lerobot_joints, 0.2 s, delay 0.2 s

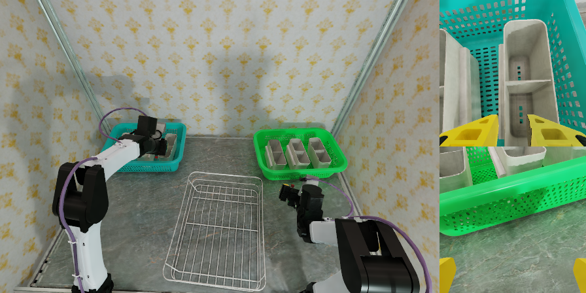R joints -1 88 23 38 9 9, 380 -334 80, 88 -16 -45, -22 -97 -8, 93. L joints -5 118 94 -24 -5 0, 548 236 135, 68 -2 -74, -9 -99 -6, 21. Camera -100 -41 810, 70 2 -72, 3 -100 0
{"right_j1.pos": -1.2, "right_j2.pos": 88.1, "right_j3.pos": 23.2, "right_j4.pos": 37.7, "right_j5.pos": 8.5, "right_j6.pos": 9.4, "right_grip.pos": 100, "left_j1.pos": -5.1, "left_j2.pos": 118.0, "left_j3.pos": 93.8, "left_j4.pos": -23.6, "left_j5.pos": -4.5, "left_j6.pos": -0.1, "left_grip.pos": 23}

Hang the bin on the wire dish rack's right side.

{"right_j1.pos": -1.2, "right_j2.pos": 88.1, "right_j3.pos": 23.2, "right_j4.pos": 37.7, "right_j5.pos": 8.5, "right_j6.pos": 9.4, "right_grip.pos": 100, "left_j1.pos": -4.5, "left_j2.pos": 123.8, "left_j3.pos": 97.6, "left_j4.pos": -21.9, "left_j5.pos": -4.0, "left_j6.pos": 0.5, "left_grip.pos": 23}
